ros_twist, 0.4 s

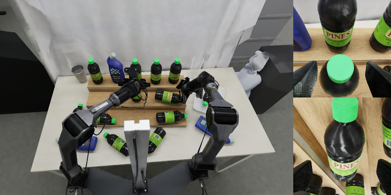R 391 -244 173, 24 45 -86, -95 31 -10, 86. L 428 0 258, 73 -6 -68, -9 -100 -1, 63. Camera -159 -22 976, 56 -4 -83, -6 -100 0

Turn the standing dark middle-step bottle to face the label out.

right_twist: {linear: {x: 0.000, y: 0.000, z: 0.000}, angular: {x: 0.00, y: 0.00, z: 0.00}}
right_gripper: {position: 0.086}
left_twist: {linear: {x: 0.000, y: -0.001, z: 0.000}, angular: {x: 0.01, y: 0.00, z: 0.00}}
left_gripper: {position: 0.005}
